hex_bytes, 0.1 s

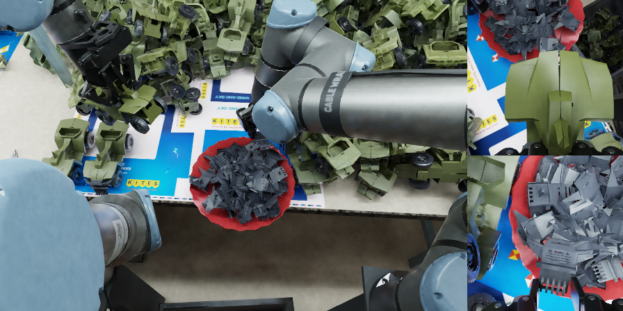R 56 623 458, -13 99 -7, -87 -15 -48, 35. L -225 512 446, 30 94 -17, -49 0 -87, 19. Camera 731, 0 85 53, 100 1 0

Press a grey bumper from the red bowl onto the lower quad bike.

800800800800800800FFF800800800800800800FF9
